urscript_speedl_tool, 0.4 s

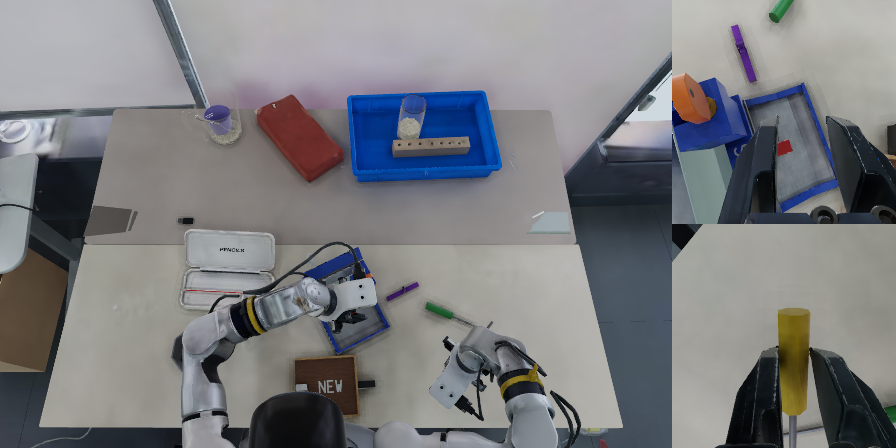R 231 965 122, -7 99 -11, -75 2 66, 16. L 53 901 231, 63 77 8, 13 0 -99, 26. Camera 1039, 0 91 42, 100 0 0

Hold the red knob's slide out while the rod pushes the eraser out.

speedl(in_tool([-0.039, 0.024, -0.001, -0.19, 0.01, 1.44]), a=5) # right
rq_move(255) # right
speedl(in_tool([0.000, 0.000, 0.000, 0.00, 0.00, 0.00]), a=5) # left
rq_move(176) # left
